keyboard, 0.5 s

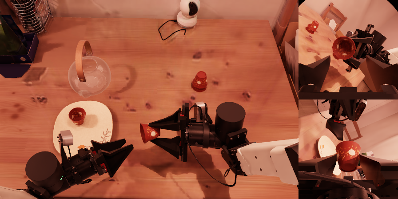R 6 612 331, -99 8 11, -3 -91 41, 44. L -65 608 292, 86 2 50, 36 -72 -59, 62. Camera 769, -1 82 58, 100 1 0

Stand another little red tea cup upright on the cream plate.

R> d3 r7 s7 k4 e2 j5 x14 L> d13 r2 w2 i1 l1 x1
